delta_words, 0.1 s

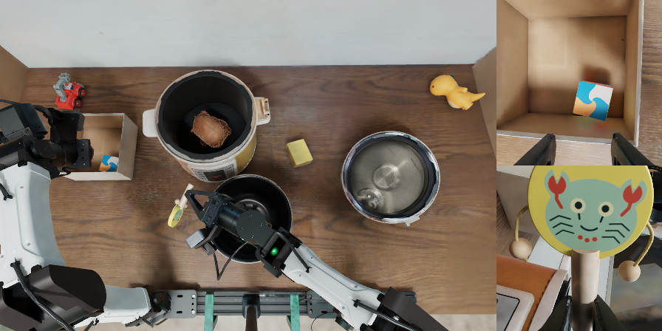R -136 622 110, -86 12 50, -20 -97 -11, 14. L -430 666 227, -14 92 36, 99 14 4, 36. Camera 858, -1 96 27, 100 1 0

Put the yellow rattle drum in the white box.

R tipaway 0 close 6 L right 26 up 14 near 19 tipaway 1 cw 3 tipright 3 close 1
